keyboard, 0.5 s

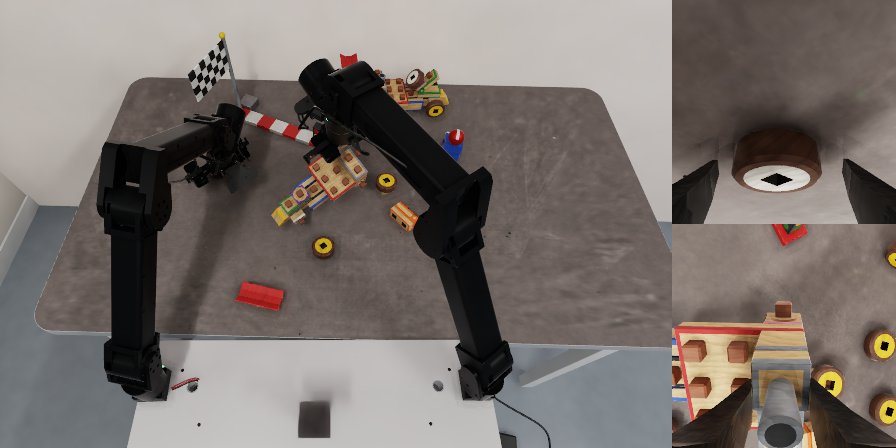R 17 647 581, 1 92 40, 80 -25 55, 31. L -298 813 658, -34 86 37, -75 -1 -67, 73. Camera 836, 1 86 52, 100 -1 0

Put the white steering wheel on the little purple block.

R> x31 L> a2 f2 w1 x56
